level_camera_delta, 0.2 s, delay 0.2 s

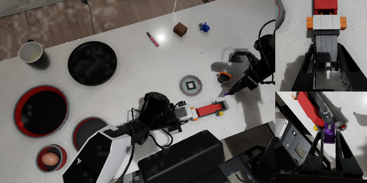R 336 629 213, -50 78 -38, 52 62 59, 16. L 173 695 134, 79 57 22, 25 1 -97, 28. Camera 718, 0 95 32, 100 0 0

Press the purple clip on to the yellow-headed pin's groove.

R486492495482505472484 L499502499500500500472
